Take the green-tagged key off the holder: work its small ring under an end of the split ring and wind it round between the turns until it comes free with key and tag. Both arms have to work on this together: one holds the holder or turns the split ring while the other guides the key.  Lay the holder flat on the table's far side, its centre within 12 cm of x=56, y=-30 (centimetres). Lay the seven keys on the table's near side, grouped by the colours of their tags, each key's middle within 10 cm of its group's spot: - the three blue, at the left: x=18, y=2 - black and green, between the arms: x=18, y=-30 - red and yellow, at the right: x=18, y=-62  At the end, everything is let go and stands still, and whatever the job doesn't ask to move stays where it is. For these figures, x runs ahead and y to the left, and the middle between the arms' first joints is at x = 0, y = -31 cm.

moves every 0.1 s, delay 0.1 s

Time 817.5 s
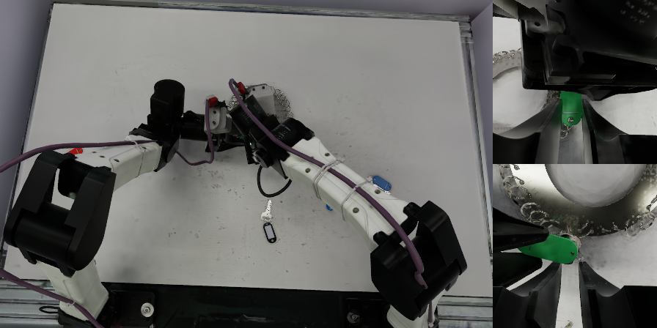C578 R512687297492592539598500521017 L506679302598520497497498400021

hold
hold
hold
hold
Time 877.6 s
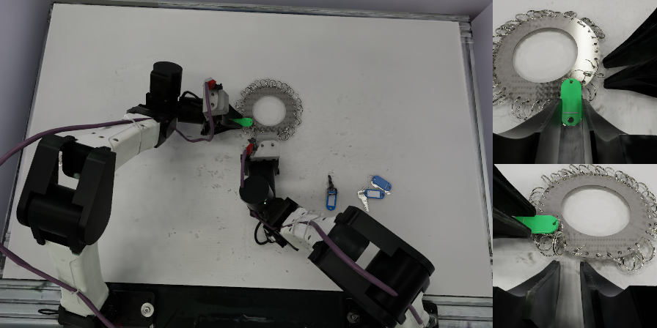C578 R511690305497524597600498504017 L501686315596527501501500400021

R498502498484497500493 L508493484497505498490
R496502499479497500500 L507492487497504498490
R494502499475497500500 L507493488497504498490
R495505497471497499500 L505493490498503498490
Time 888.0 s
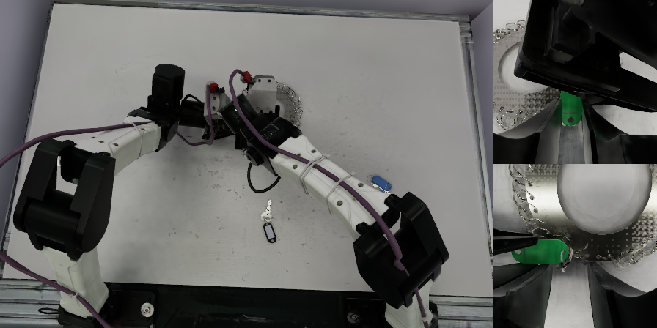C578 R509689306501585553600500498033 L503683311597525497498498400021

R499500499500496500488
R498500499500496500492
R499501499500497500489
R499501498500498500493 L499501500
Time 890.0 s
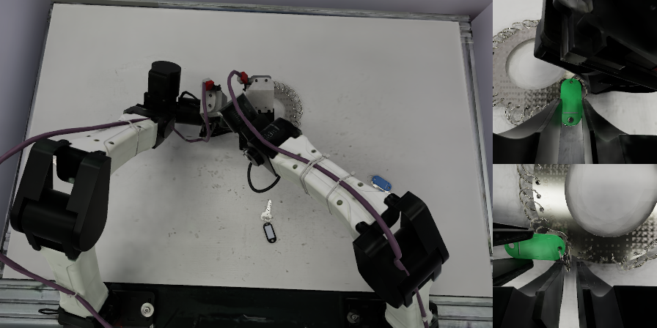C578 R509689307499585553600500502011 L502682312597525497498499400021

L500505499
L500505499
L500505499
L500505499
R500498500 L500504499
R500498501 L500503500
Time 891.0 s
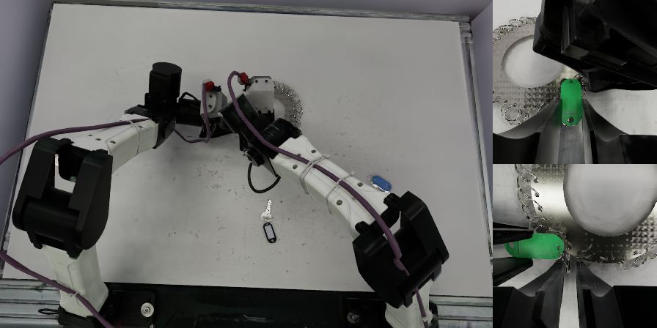C578 R509690306499585553600499502011 L502683312597525497497498400021

R500498501
R499497501
R498496500
R498497500500500500488
R499497501500500500488
R500496501500501500493
R500496501500501500493
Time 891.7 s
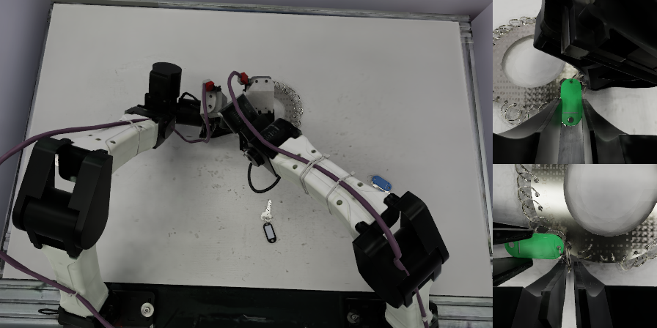C578 R509690306499585553600499502007 L502683312597525497497498400021

R499497501500501500493
R500497501
R500496502
R499497502
R499498502
hold
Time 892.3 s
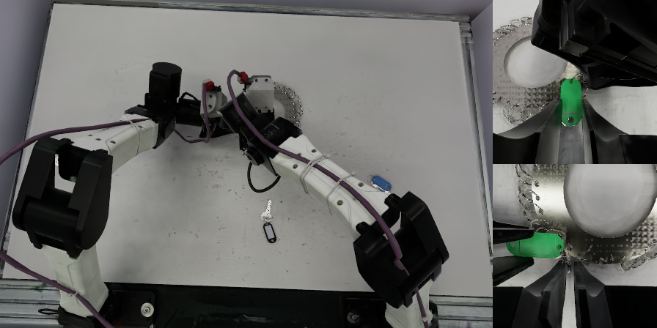C578 R509689307499585553600499502007 L502683312597525497497498400021

hold
hold
hold
hold
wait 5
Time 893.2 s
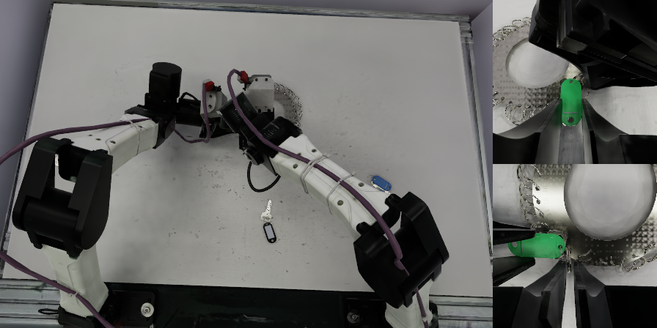C578 R509688307499585553600500502007 L502683312597525497497498400021

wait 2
R500501500502500500493
R500501500504500500493
R500501500509502500493
R501501499513502500493 L499501500
R500501497517503500493 L498501500
R498496497521503501493 L497502500
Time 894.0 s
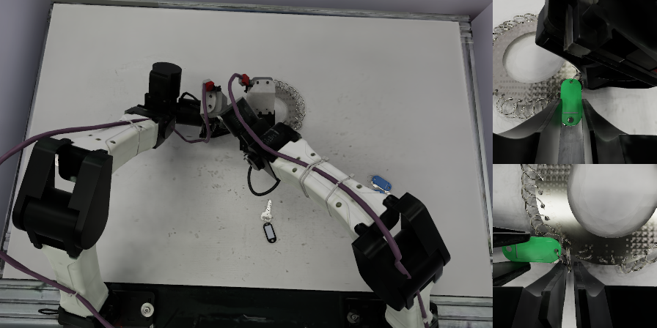C578 R510691307502581559600498500007 L502683312597525497497498400021

R496490499525504502493 L496502501
R496491500526505502493 L496502501
R496491500526505502493 L496502502
R496492501526505502493 L496502502
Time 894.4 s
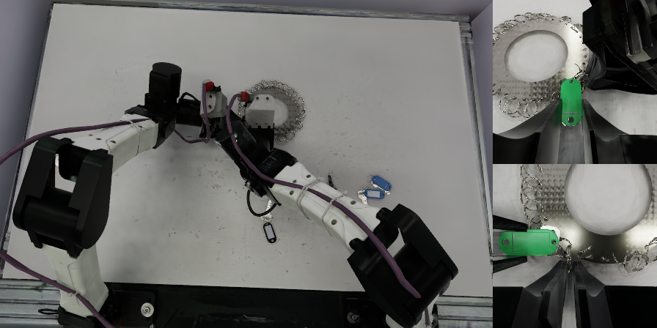C578 R510691306505568573600497496007 L502683312597525497497498400021

R497492501526505502493 L496503503
R498493500526504501493 L497503502
R498494500526504499493 L497504502
R498494500526504498493 L497503501
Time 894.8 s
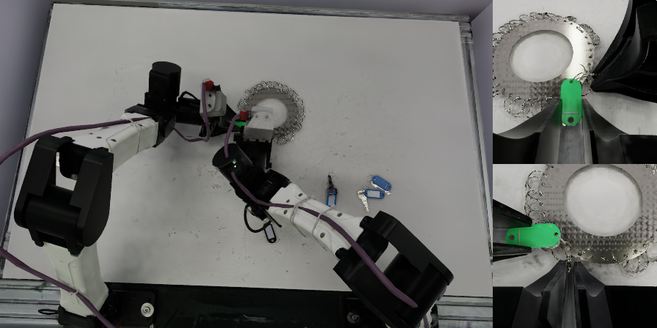C578 R509690306509549587600500490007 L501684313597525497498499400021

R499496500524504498493 L497503501
R501497499522504497493 L498503500
R502496499517504498493 L498504499
R502496499514503498493 L498504498
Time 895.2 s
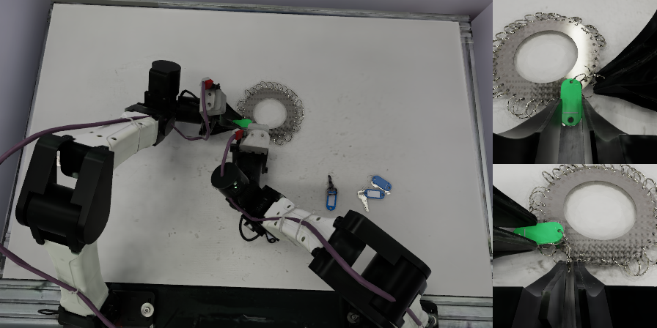C578 R508690307513528595599500486007 L501684314597525498498500400021

R503496497509502498493 L498503497
R504497496506501498494 L498502497
R503499495503500498494 L498502497
R503501494502499497494 L498502497
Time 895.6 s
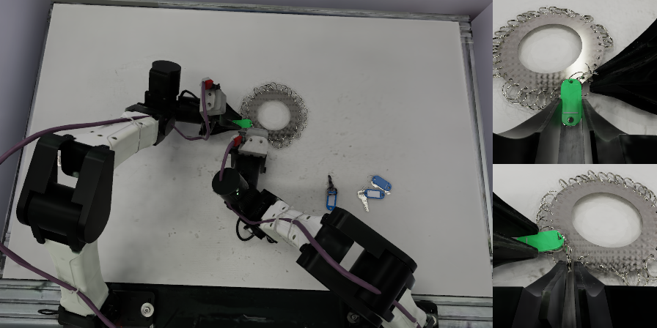C578 R508689308515521596599502484007 L501684314597525498498500400021

R503502494501499497494 L498502498
R502502495 L499502498
R501501497
hold
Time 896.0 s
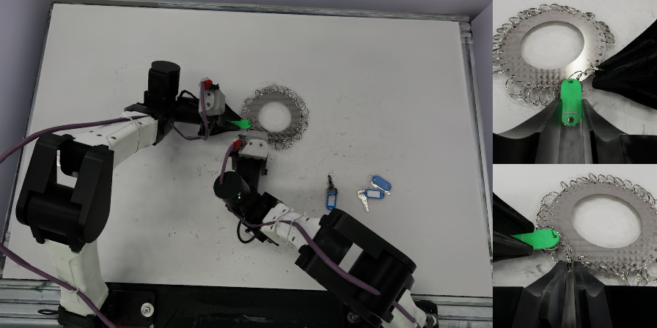C578 R508689307515520597599499485007 L501685314597525497498498400021

hold
hold
hold
L498488499
L495476498
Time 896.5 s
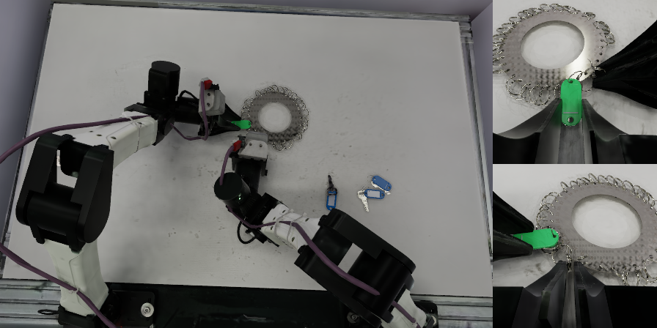C578 R508689307515520597599499485007 L501685314597525497497498400021

L484472489500498501490
L474468481501496502490
L469465476502495502490
R498500503 L468470469503494502490
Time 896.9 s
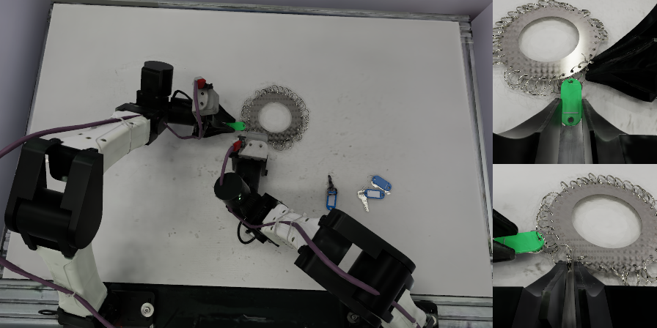C578 R509689307515520597599499485007 L496681311597526498500495400021

R497500506 L471478464503494502490
R496500509 L471487458502494503490
R496500508 L481490471502496502490
R494499514 L486490471503494503490
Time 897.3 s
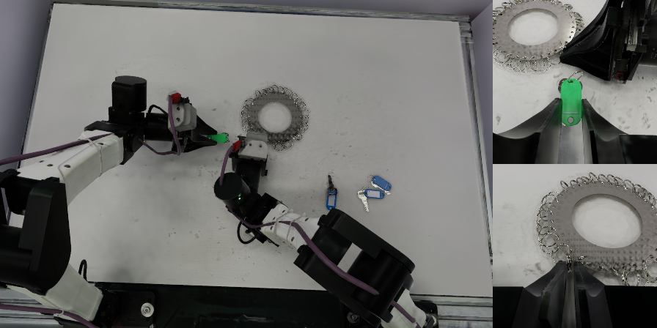C578 R508689307515520597599499485007 L486676301596527504505494400021

R493498518 L490493467503492504490
R492498523 L489496455502489504490
R494499519 L492492472504490504490
R494500520 L497491476506490503490
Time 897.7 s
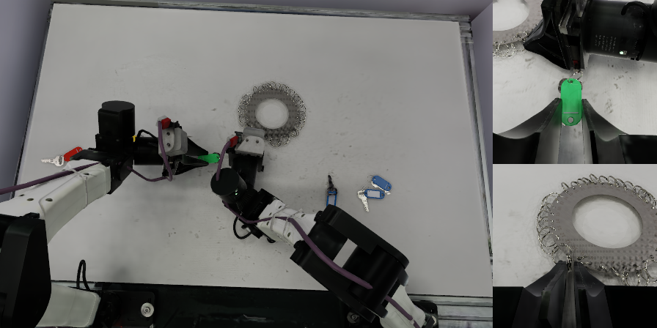C578 R507689310516519597599500484007 L482676288595530508510493401021

R492501520498498499494 L501494475505489504490
R490501524498498499494 L502500462502487504490
R491501519498497499494 L503496473503489503490
R492502520498497498494 L509495478504490502490
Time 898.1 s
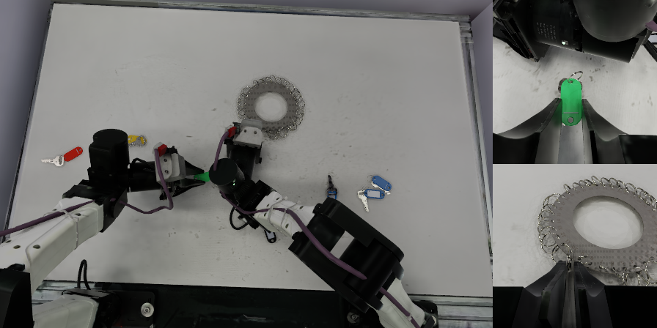C578 R505688315517518597599501483007 L481676278593533515518494402021

R492502520497497498494 L513499479504490502490
R490502524498497498494 L518504467502490503490
R492502520497497498494 L513500477503491502490
R493502518497497498494 L516499485504490501490
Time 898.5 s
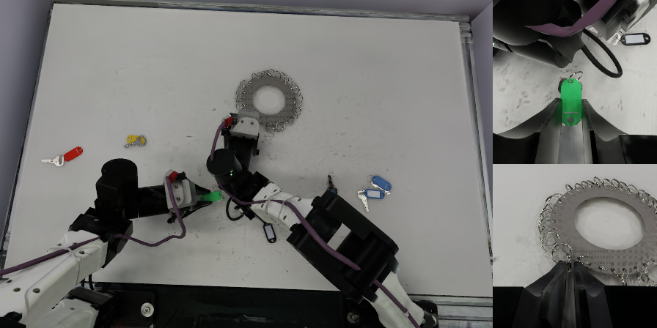C578 R504688320517518597598501483007 L487678265592536518521495402021

R492503518497497498494 L520502489504489500490
R491502520498497499494 L526508481503488500490
R492503517498497499494 L520503487503490499490
R494503516497497498494 L514508499505489498490
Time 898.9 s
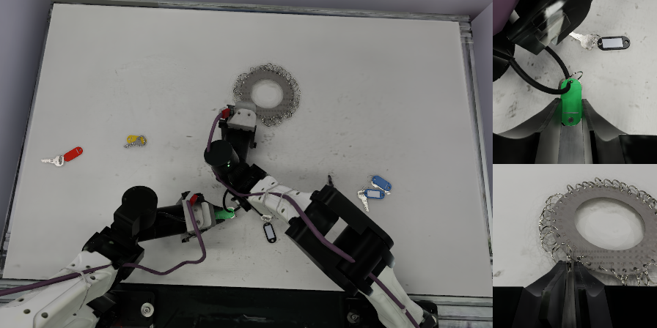C578 R502688324517518597598501483007 L494681255590539518522495403021

R494502516497497498494 L511515507505489497490
R494501514498497499494 L508523506504490498490
R495501511498497499494 L506519504505493497490
R497502507498497499514 L504498510508493494490
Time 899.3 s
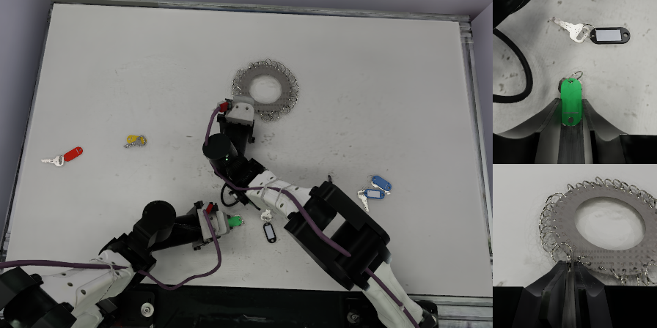C578 R502689327517518597599501483007 L497689256589540522526495403021

R497502506498497499510 L498497507505493496490
R497501506498497499508 L496496503503493498490
R497501506498497499500 L496497502502494499490
R497501506498498499500 L497497501502495499490
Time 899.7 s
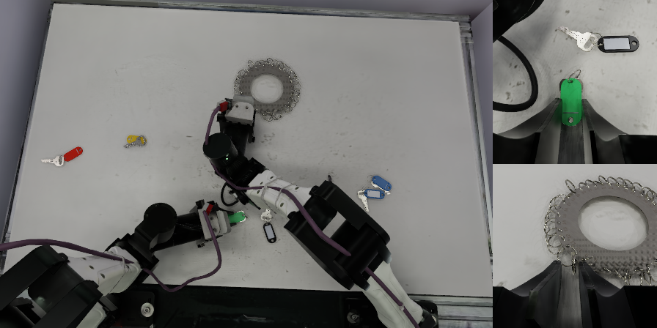C578 R501688327516519597599500484016 L498689258589537525528498404021

R498503504 L497497500502496499490
R500504501 L498496500502496499515
R501504499 L499496501501497499515
R501502499 L500497501501498499514
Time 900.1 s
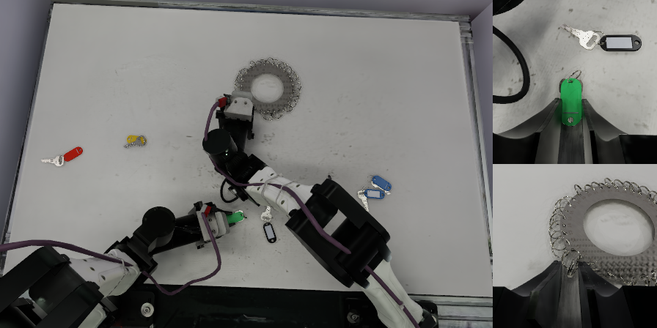C578 R501689328514520597599500485016 L497689257589537528531498405027

L500496502
L500496502
L501496501
L501496501
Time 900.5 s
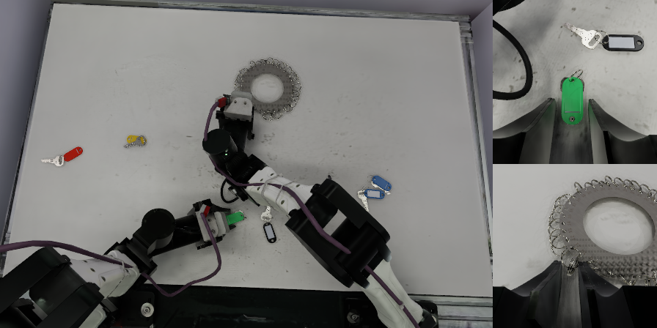C578 R501689328514520597599499485016 L497689258588537530533498406035

R501491494 L501497500
R500481488
R511473480497501501526 L499484501
R523463474493501502526 L497468502
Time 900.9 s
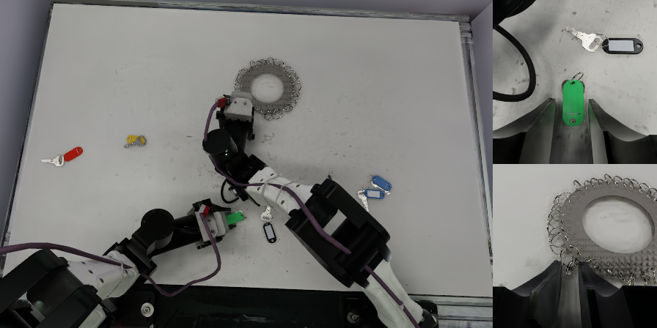C578 R502690327515522596599497486022 L497688258588536530533499406035

R532458471491501504519 L491464508499503502507
R535459475490502506500 L485473513497506506507
R539470477488502507500 L479493516492508512505
R533487482489502505500 L482510505489509513500
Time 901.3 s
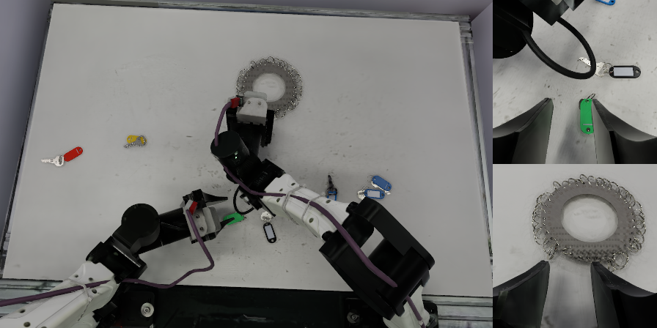C578 R509679320515529594599497485041 L495673263589530533534504406041

R535496478487501503500 L479512503490512513500
R533496474486500503500 L476509506492514512500
R537493468485500504500 L471504516494515512500
R528487474489501505500 L479504511494514509500
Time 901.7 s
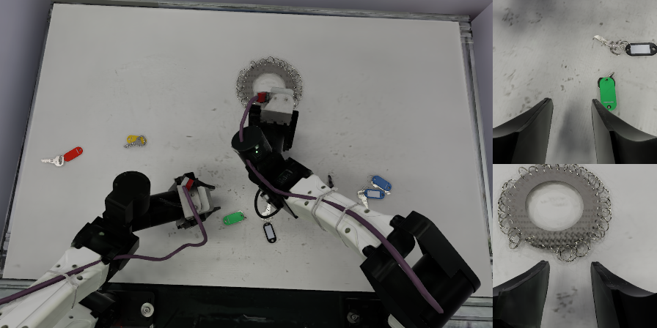C578 R521678315516542589599495484041 L488673269587542528529503404041

R527488472490501506500 L479509505492515509500
R528495468489502505500 L476511503491515509500
R534501460486502504500 L471507510492515509500
R527499467489502504500 L477504508494513507500
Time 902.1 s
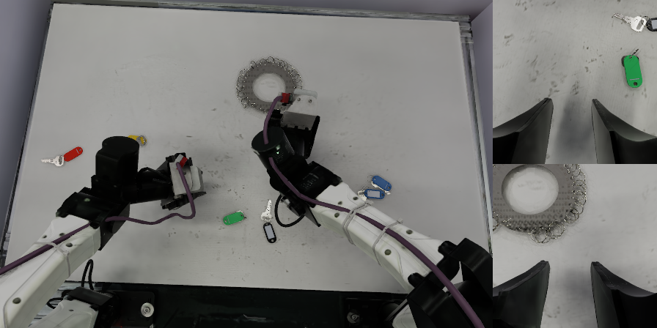C578 R531675306516553583599496484041 L479673279583552519520504402041

R526498467489502505500 L478505503493514506500
R526501464489502505500 L476506501492514505500
R531505457487503504500 L471505508491513505500
R524503463490503504500 L476503505492511503500
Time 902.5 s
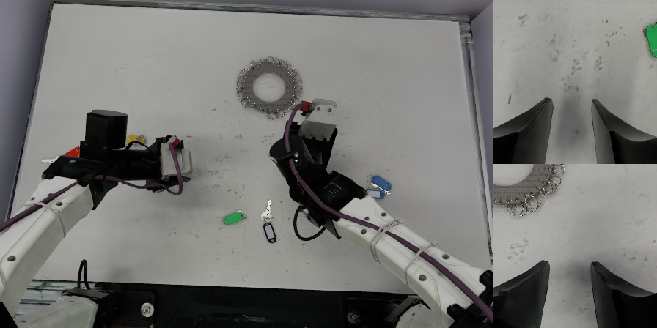C578 R537675298515560578599497484041 L472674285580559513513505401041

R522503463490503504500 L478503501493513504500
R522505461489503504500 L477503500493514506500
R528509454488503503500 L471503507494514508500
R523506462490503503500 L474505504494511507500
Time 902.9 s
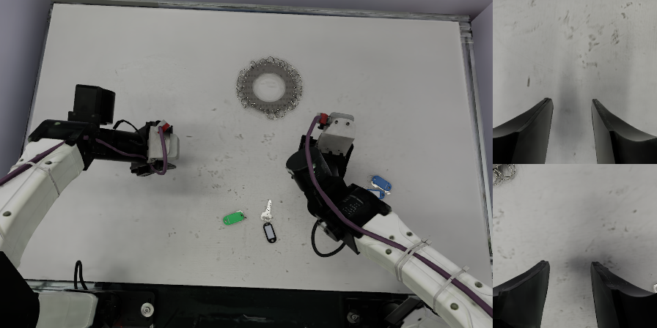C578 R543675288514568572598498483041 L464674291576564506503505400041

R523506461490504503500 L472507501493511508500
R523507461490504503500 L471508500492512508500
R525511456489504503500 L468506506492512509500
R523509461490503503500 L471507503492510507500
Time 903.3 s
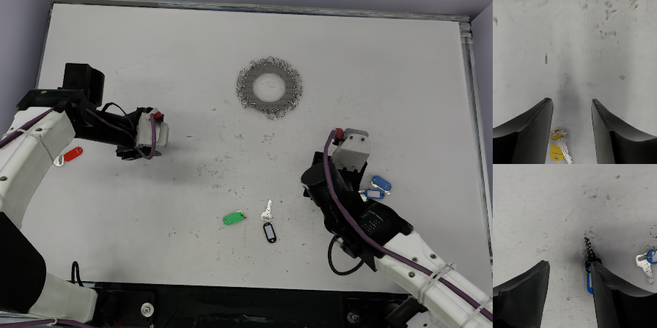C578 R550677276513575564598498481041 L455675300570572500493507401041

R515506474493503502500 L475507497491510506500
R508505484495503502500 L479506493491509505500
R505505489497502501500 L481505494491508504500
R504505491498502501500 L483504493492506503500
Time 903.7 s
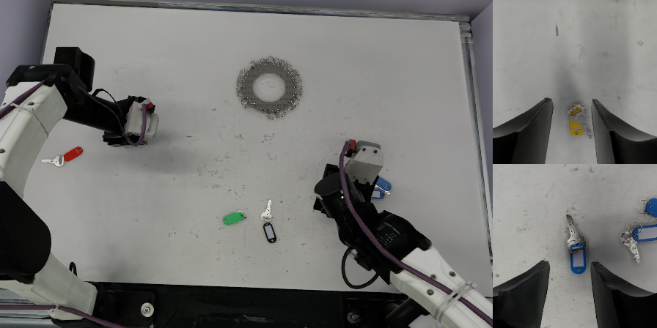C578 R553677271513579560598499480041 L448676304564577496485507401041

R504504493 L486504492491505503500
R504503493 L488504491491505502500
R503502494 L490504492491504501500
R502500497 L490505491491504501500
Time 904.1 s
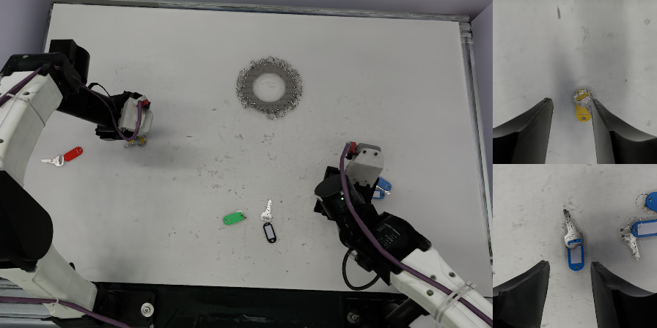C578 R553678270513580559598499479041 L445676306561579494482506402041

L490504490491503501500
L491504490491503500500
L494503489491503500500
L496503488491502499500
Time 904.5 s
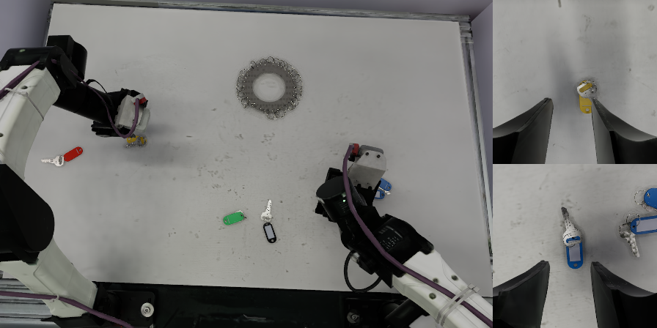C578 R554678270513580559598500478041 L442676308559581493480506402041

L498503486491502498500
L499503486491501498500
L499503487492501498500
L499503487492501498500
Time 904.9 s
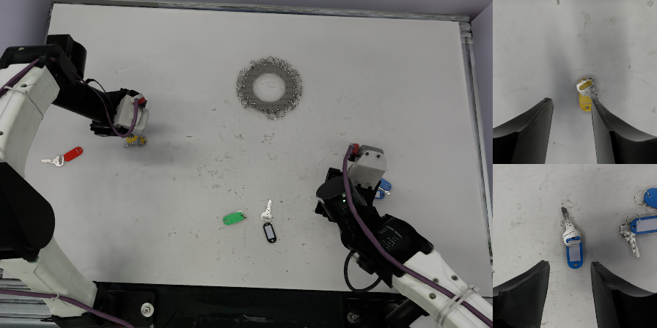C578 R554678270513580559598500478041 L442676308558581491479505402041

L499503488492501498500
L500501489493500498500
L501499491495500499500
L502498493497500499500
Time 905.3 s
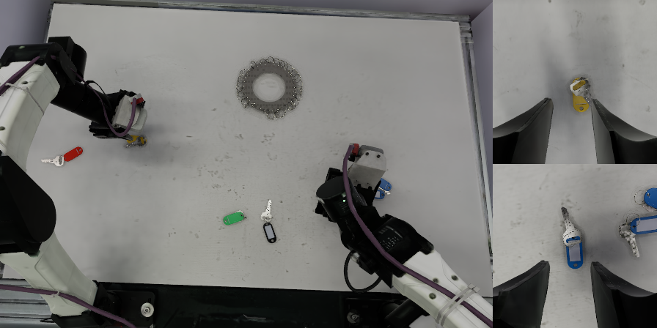C578 R554678270513580559598500478041 L441678305559580486478500402041

L502498496
L502498499
L502499500
L501499501
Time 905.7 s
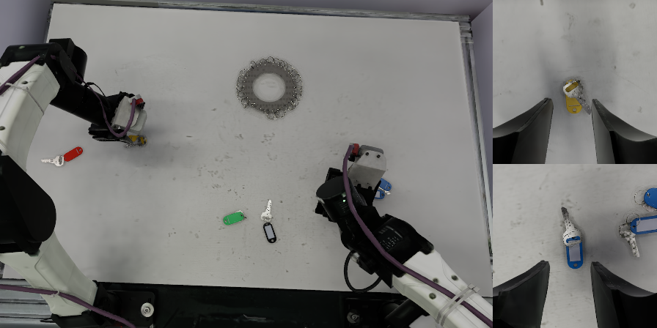C578 R554678270513580559598500478041 L441678304559579485478498403041

L501499501
L501499501
L501499501
L501499501
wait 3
R500511499500498500500 L494510501501493500500
R501520498500497500500 L487519502501488500500
R501522498500496500500 L485521501500486500500
R498520501501496501500 L487518505502489500500
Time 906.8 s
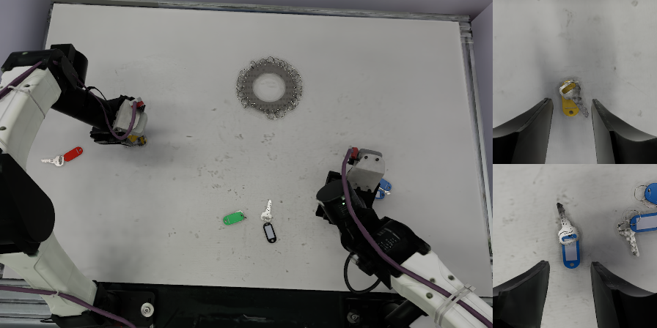C578 R555683267514581558598498480041 L439683303560579486484495401041

R495515505502496502500 L493514508504493500500
R495514506503496502500 L498513506503496500500
R496513505502496502500 L499513503502497499500
R495507506502497502500 L500509502
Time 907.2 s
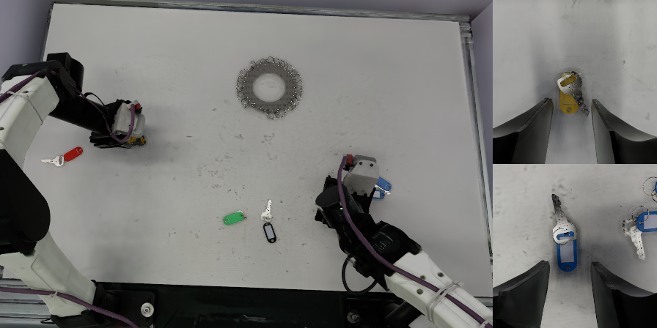C578 R555688266512580558598498483041 L437687305560580492488498401041

R495506506502498502500 L500509501
R495505506502498502500 L500510500
R496507505 L500511499
R497508504 L500513497498498499500
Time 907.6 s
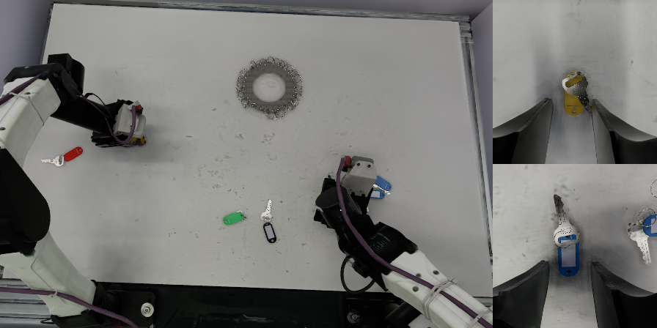C578 R555690267511580559599499484041 L437688306560580493488501401041

R496508504 L500515497498498499500
R497508504 L500515497497498499500
R497506503 L500514497497498499500
R499506501 L500512496497498499500
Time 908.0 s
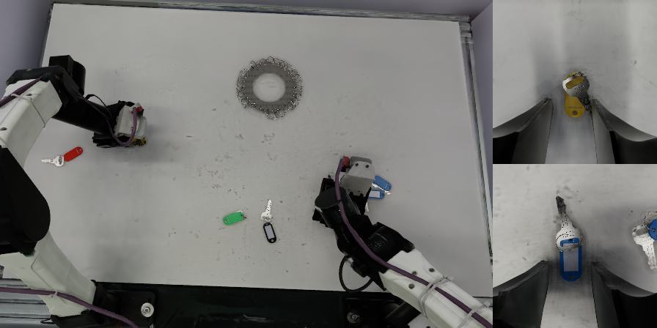C578 R554691268510579560599500484041 L437689306560580494488502401041

R500506500 L500512496496498499500
R500506499 L500512495496498499500
R500506499 L500512495496498499500
R500506499 L500511495496498499500
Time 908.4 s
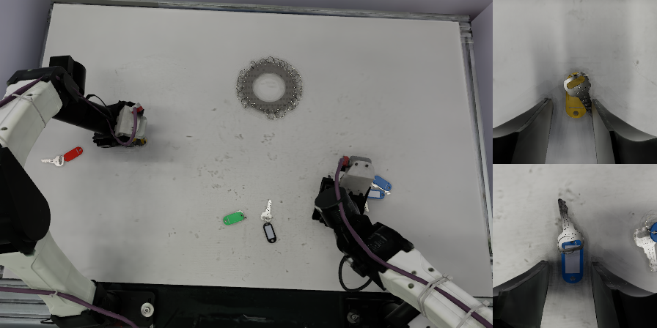C578 R554691268509579561599500485041 L437690306560580494488502401041

R500506499 L500509495497498499500
R501506497 L500509496497499500500
R501506496 L500509496
R501506496 L500509496
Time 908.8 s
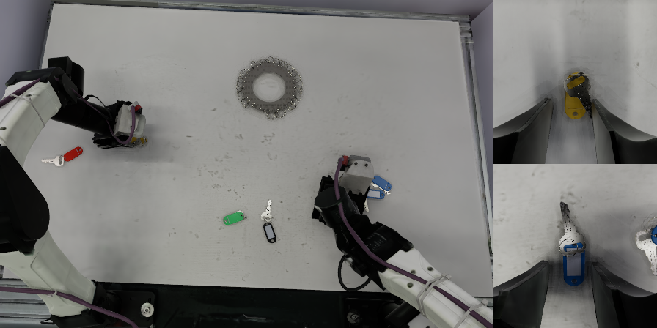C578 R554691269509578562599500485041 L437690306562579495491501400041

R501506496 L500509496
R501506496 L500509496
R501506496 L499508496
R501506496 L499508496
R501506496 L499509496
R501506496 L500508496
R501506496498500499460 L499508496498501501460
R501506496498500499460 L499508496498501501460
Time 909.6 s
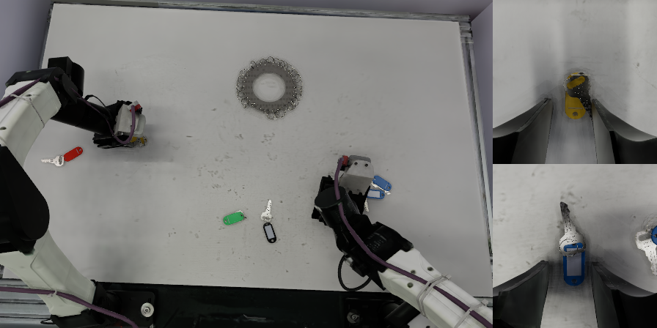C578 R554691269510578562599500485035 L437690305562578495492500400035

R500506496497500500472 L498508498499501502471
R501506495497500501480 L496509503502502503500
R501506495497500501480 L496509503502502503500
R500506495497500500479 L496509503502502503500
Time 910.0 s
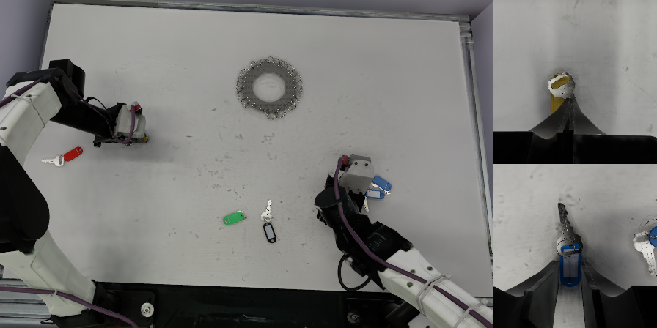C578 R554691269510578562599499485021 L437690304563577493493497400000

R500506495 L497509503502502503500
R500506495 L496508503502502503500
R501506495497500501490 L496508503502502503500
R501506495497500501490 L496509503502502503500
R500506495497500500490 L496509503502503503500
R500506495 L496508503502503503500
R500506495 L496508503502502503500
R501506495497500501490 L496508503502502503500
R501506495497500500490 L496509503502502503500
R500507495497500500490 L496509503502502503500
R500506495497500500490 L496509503502502503500
R500506495497500501490 L497508503502503503500
R501506495497500501490 L497509503502503504500
R500506495497500501490 L496502503502503504500
R500506495 L495496503502502504500
R500506495 L495492505502502504540
R500506495 L495488507502502504540
R500506495 L495488507502502504540
R500506495 L495488509504502504515
R500506495 L495489509504502504511
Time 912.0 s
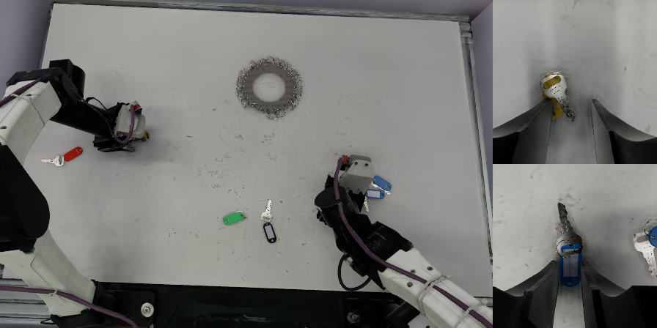C578 R554691269510578562599499485021 L437690303563577492493495400044

R500506495 L495489509504502504500
R500506495 L495489509504502504500
R500506495 L495489509504502504500
R500506495 L496489508504502503500
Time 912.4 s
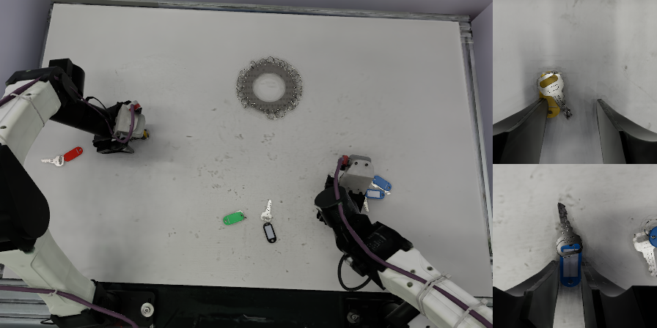C578 R554691269510578562599499485021 L437690304562578492492496400051

R500506495 L498491505503502502500
R500506495 L500493501
R500506495 L501494499
R500506495 L502495499
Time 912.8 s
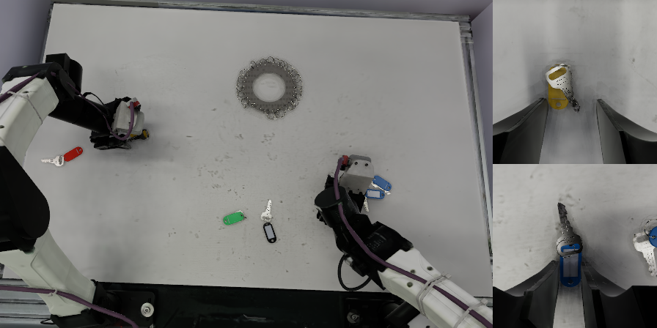C578 R554691269510578562599499485021 L436689305560579493492497400051

R500506495 L502495501
R500506495 L502495501
R500506495 L501495502
R500506495 L500495502
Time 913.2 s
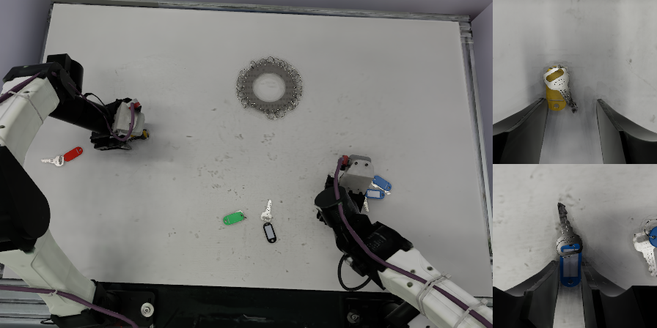C578 R554691269510578562599499485021 L436688305560579492491497400051

R500506495 L500496502
R500506495 L500496502
R500506495 L500496502
R500506495 L500496502
R500506495 L500498501
R500506495
R500506495
